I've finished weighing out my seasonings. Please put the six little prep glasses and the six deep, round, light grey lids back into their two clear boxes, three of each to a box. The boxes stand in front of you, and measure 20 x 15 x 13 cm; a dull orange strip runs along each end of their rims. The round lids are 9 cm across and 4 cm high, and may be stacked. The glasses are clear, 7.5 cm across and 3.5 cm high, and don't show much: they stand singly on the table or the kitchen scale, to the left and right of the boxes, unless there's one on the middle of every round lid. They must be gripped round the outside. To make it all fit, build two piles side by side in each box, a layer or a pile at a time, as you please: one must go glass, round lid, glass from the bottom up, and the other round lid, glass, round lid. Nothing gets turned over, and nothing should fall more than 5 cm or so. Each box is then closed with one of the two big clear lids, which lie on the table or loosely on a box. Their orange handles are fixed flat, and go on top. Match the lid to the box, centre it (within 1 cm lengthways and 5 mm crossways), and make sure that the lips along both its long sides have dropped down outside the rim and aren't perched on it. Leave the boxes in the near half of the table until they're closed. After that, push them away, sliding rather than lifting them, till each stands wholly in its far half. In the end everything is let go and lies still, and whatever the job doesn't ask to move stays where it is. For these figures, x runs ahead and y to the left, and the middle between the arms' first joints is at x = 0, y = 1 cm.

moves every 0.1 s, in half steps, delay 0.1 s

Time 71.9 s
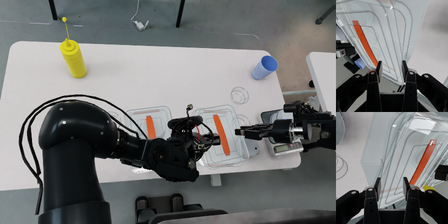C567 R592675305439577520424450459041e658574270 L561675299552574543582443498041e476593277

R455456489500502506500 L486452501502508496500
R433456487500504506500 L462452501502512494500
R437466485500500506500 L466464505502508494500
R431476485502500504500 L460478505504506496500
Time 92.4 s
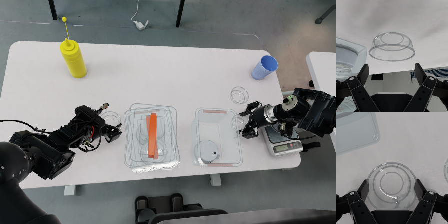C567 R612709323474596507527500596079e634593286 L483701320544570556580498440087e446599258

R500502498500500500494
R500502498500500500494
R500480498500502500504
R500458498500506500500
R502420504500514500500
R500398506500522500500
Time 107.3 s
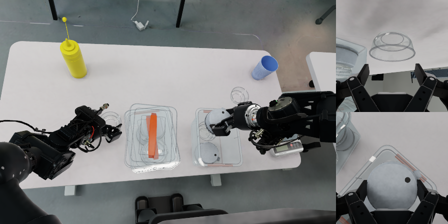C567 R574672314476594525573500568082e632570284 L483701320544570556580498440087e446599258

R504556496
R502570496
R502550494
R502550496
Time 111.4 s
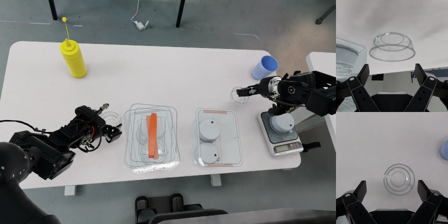C567 R612687354486591539594500534087e639588284 L483701320544570556580498440087e446599258

R515548515500508500500
R511540513500508500500
R508530507500506502500
R502524504500504502500
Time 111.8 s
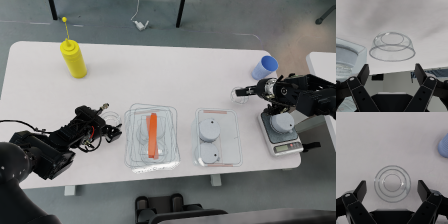C567 R615696357488591540596500528087e635596285 L483701320544570556580498440087e446599258

R502520502
R498518500502502500500
R500516500
R498516500500504500500
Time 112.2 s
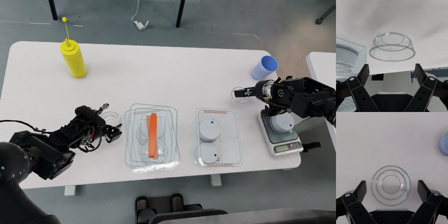C567 R616699357489590541596500527087e634599285 L483701320544570556580498440087e446599258

R498516502
R500516500
R500512498
R500506498
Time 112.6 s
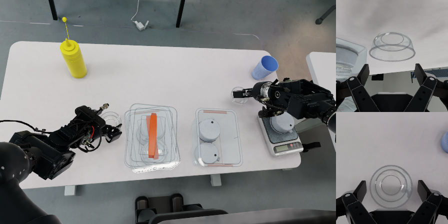C567 R616702357489590542597500525087e632602284 L483701320544570556580498440087e446599258

hold
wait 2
R498512502
R496524502
R496532498
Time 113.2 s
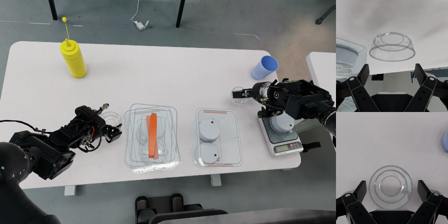C567 R616703358489590542597500525087e631604284 L483701320544570556580498440087e446599258

R498532498
R500522498
R500516498
R500508500500502500486
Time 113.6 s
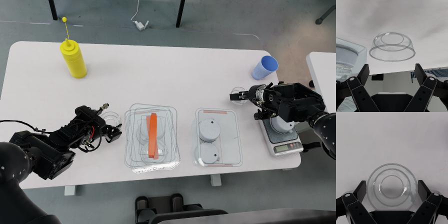C567 R615708358489590542597500525087e627610283 L483701320544570556580498440087e446599258

R500504500500500500486
R500500500500500500490
R500500498500500500495
R500500500500500500495
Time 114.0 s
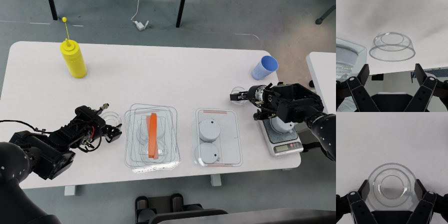C567 R615709358489590542597500525078e627611283 L483701320544570556580498440087e446599258

R500500500500500500495
R500482500500496500505
R498464498500492500500
R502440502502478500500
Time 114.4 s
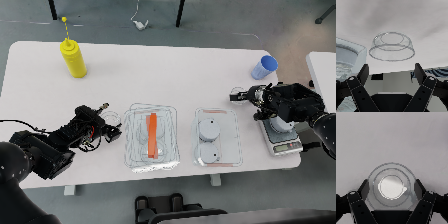C567 R615708357488591541596500527078e628608283 L483701320544570556580498440087e446599258

R502430502502466500500
R504424502500464500500
R500424500500464500500
R495426490502462500500
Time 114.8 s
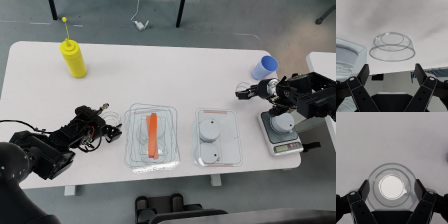C567 R614695356479591536587501549078e635596285 L483701320544570556580498440087e446599258

R489428481502462500500
R480436466502464500500
R473444460502462500500
R468456447500462502500
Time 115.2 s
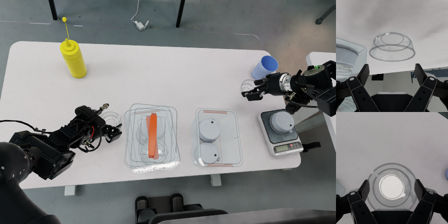C567 R611682351470591530571500571078e640584284 L483701320544570556580498440087e446599258

R466464445500464500500e525462484
R478478466500478500500e519480489
R472482466500478504500
R468482449502468502500
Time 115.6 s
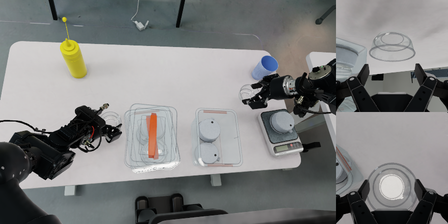C567 R606676341464591522554500584078e643577282 L483701320544570556580498440087e446599258

R477488462500478500500
R477490462500478500500
R468490449500466500500
R459490437500462502500
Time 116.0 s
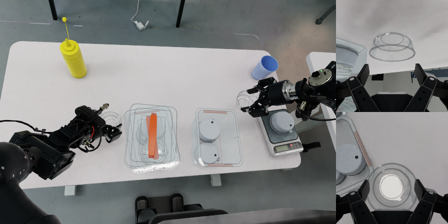C567 R600674332460591515536500593078e644573280 L483701320544570556580498440087e446599258

R462492441500462500500
R462494441500462500500
R460494441500462500500
R462498441500460502500
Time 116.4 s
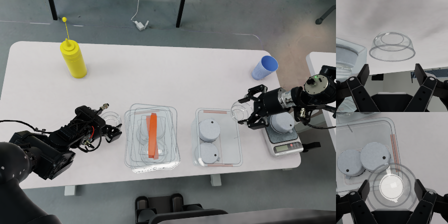C567 R592673320458591504509500600078e643570280 L483701320544570556580498440087e446599258

R462498443500460502500
R464498445500462500500
R464496445500460500500
R466496447500460500500
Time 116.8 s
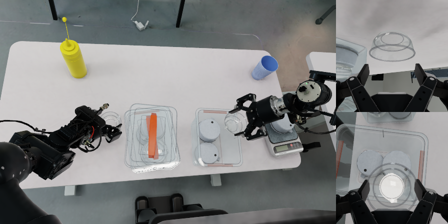C567 R585673309458590492481500598078e639569281 L483701320544570556580498440087e446599258

R466496449500462500500
R465496453500462500500e453484511
R469496458498464500500e449484510
R482498473500476500500
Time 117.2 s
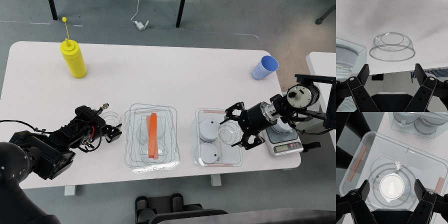C567 R578673299462590481456500590078e633567283 L483701320544570556580498440087e446599258

R487498481500480500500
R488498479500480500500
R483496481500480500500e460486503
R487496485500484500500e456482501
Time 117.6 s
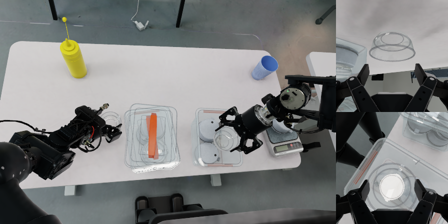C567 R576673294465590475443501582078e628566284 L483701320544570556580498440087e446599258

R494498494502490498500
R494500496502492500500
R491502489500490500500
R489502487500488500500e466492499
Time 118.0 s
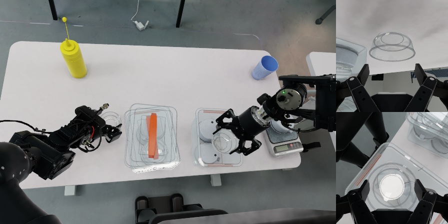C567 R574672292467590473437501577078e622564284 L483701320544570556580498440087e446599258

R489502487500488502500e462492499
R496502496502492500500
hold
hold
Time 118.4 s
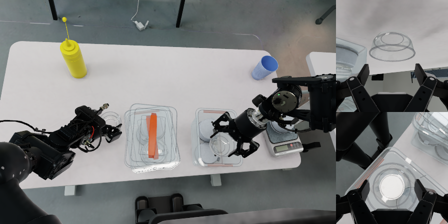C567 R573673290469590470432500573078e617563284 L483701320544570556580498440087e446599258

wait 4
R500516500
R502532498
R504554496
R502568496
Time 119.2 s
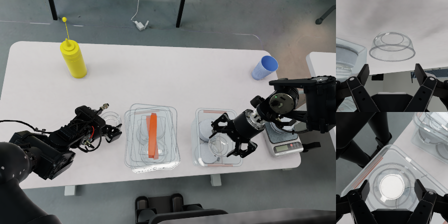C567 R573677290469590471432500573078e616566285 L483701320544570556580498440087e446599258

R500548496
R500548496
R500562500
R502548494
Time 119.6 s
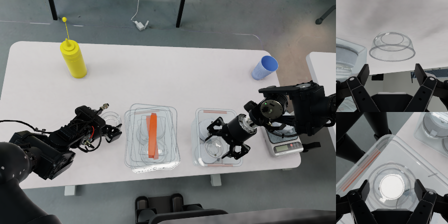C567 R573688290469590471432499573078e615574288 L483701320544570556580498440087e446599258

R500536496
R500536500
R502532496
R500520498
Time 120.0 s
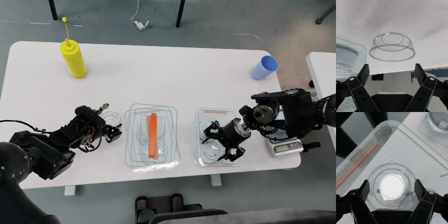C567 R573696290469590471432500573078e613582289 L483701320544570556580498440087e446599258

R500510500500500500514
R500504500500500500510
R500502500500500500508
hold
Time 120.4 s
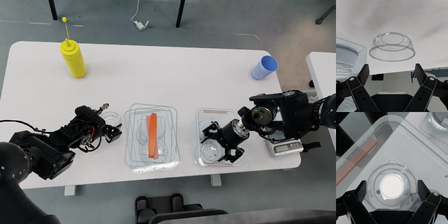C567 R573698290469590471431500573086e613584289 L483701320544570556580498440087e446599258

hold
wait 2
R500478500
R500456500
R500422502504494498500
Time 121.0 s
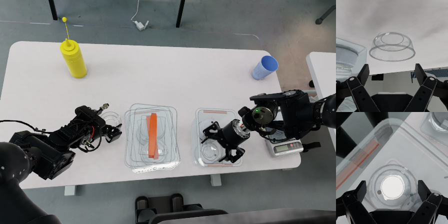C567 R573695290469590470431500573087e613581288 L483701320544570556580498440087e446599258

R502400502508488497500
R523416516512484495500
R548446526514482495500
R558464524512484495500
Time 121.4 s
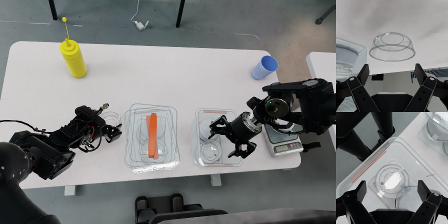C567 R576680291474593473425498566087e615567285 L483701320544570556580498440087e446599258

R560478527512484497500
R564490529512484497500
R568496529510486495500
R545498519506492496500e500490496
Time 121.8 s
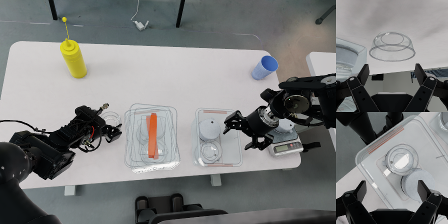C567 R589676296480596478417495555087e619561283 L483701320544570556580498440087e446599258

R546498523508492499500e500490496
R558498526510486497500
R570498531512486495500
R545498521508492497500
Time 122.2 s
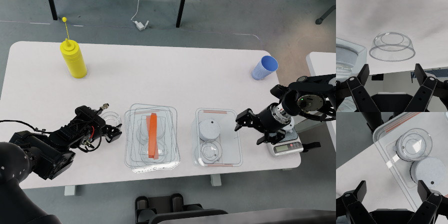C567 R600676301484597483412494547087e621560283 L483701320544570556580498440087e446599258

R545498521508492497500
R556498528510486497500
R568498531510486497500
R547500519508492499500
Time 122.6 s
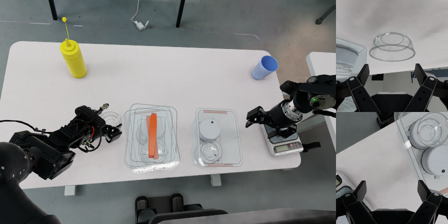C567 R611676306489599488408494538087e626560282 L483701320544570556580498440087e446599258

R547500519508492499500
R558500524510486497500
R570500529510486495500
R545500519506492498500
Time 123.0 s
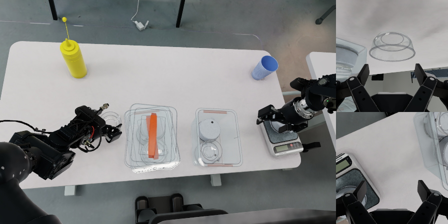C567 R623676311492599494404494528087e632560281 L483701320544570556580498440087e446599258

R545504519508492499500e535510493
R558506524510486497500e541514491
R566506529512488497500
R543504519508492499500
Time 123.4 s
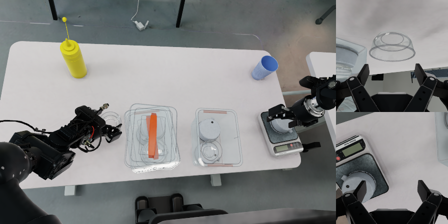C567 R634677315495600500402495518087e638562279 L483701320544570556580498440087e446599258

R545510519508492499500
R556516526510486497500
R568518527510486495500
R545512517506492496500
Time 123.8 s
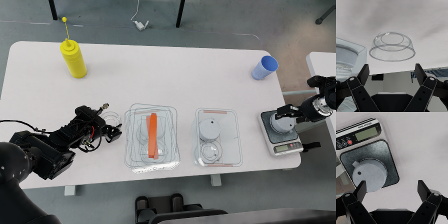C567 R644679320497600506400496508087e643566279 L483701320544570556580498440087e446599258

R539522515508492499500
R539532517510488499500
R539534513506492496500
R529528512506494496500
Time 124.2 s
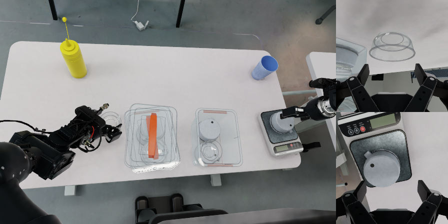C567 R653684324498599511400498501087e645571279 L483701320544570556580498440087e446599258

R519520509506494498500
R512520503502494500500
R508520503502496500500
R504518502502496498500
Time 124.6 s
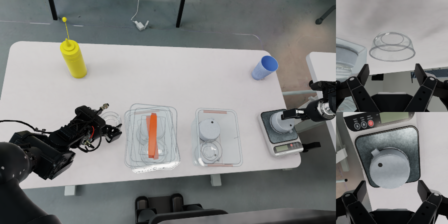C567 R657688325499599514400499496087e646575280 L483701320544570556580498440087e446599258

R502516502
R502514504504498500500
R502514502504496500500e508512497
R502514500
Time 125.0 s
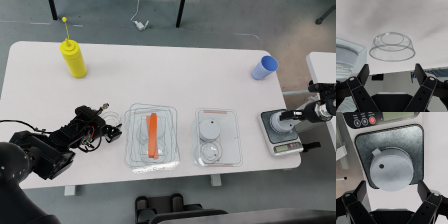C567 R657691326499599516400500494087e646578280 L483701320544570556580498440087e446599258

R502510500
R502504500
hold
hold
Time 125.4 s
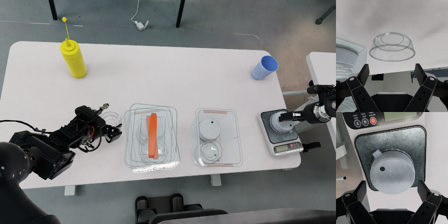C567 R658693326499599516400500493087e647580280 L483701320544570556580498440087e446599258

hold
R498512502
R498526504
R498532502
R498530500
R498522500
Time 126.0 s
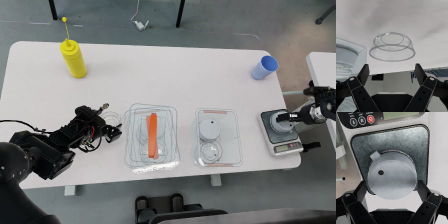C567 R658697326499599516400500493087e646584281 L483701320544570556580498440087e446599258

R498516502
R500506502502500500486
R500502502500500500486
R500500500500500500491
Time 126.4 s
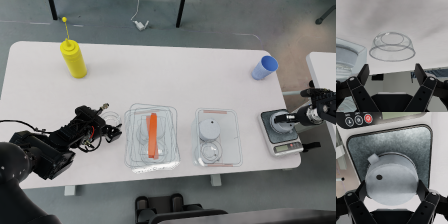C567 R657700326499599517400500493082e646586281 L483701320544570556580498440087e446599258

R500500502500500500494
R500500500500500500494
R500500500500500500494
R498478500500500500504
R498456500
